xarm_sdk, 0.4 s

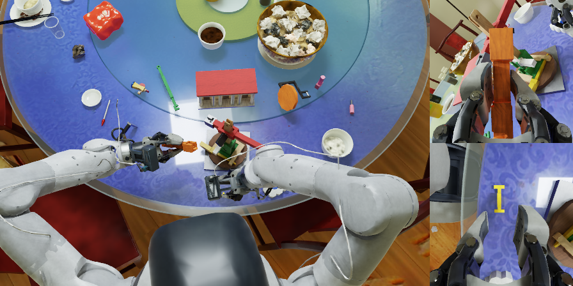R 306 -40 73, -6 52 -85, 98 18 4, 32. L 415 88 194, 20 -98 -5, -74 -12 -66, 19. Camera 58 -22 1139, 36 1 -93, 1 -100 -1
right.set_servo_cartesian([306.3, -39.5, 73.1, 177.5, -31.2, 101.6])
right.set_gripper_position(216)
left.set_servo_cartesian([415.4, 87.8, 194.3, -94.0, -48.3, -165.6])
left.set_gripper_position(129)

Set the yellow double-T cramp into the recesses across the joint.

right.set_servo_cartesian([303.9, -42.1, 63.2, 179.7, -30.3, 100.2])
right.set_gripper_position(204)
left.set_servo_cartesian([415.5, 87.9, 194.3, -93.9, -48.3, -165.6])
left.set_gripper_position(0)
